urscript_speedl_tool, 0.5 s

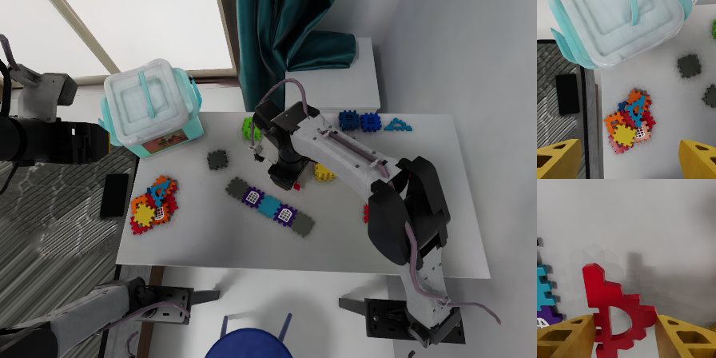R 29 673 272, 0 100 -1, 53 1 85, 36. L -339 410 237, 3 88 47, 100 0 -8, 60. Camera 719, -4 93 36, 100 4 0

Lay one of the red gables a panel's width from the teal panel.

speedl(in_tool([0.008, 0.007, 0.019, 0.00, 0.01, 0.00]), a=5) # right
rq_move(194) # right
speedl(in_tool([0.000, 0.000, 0.000, 0.00, 0.00, 0.00]), a=5) # left
rq_move(91) # left
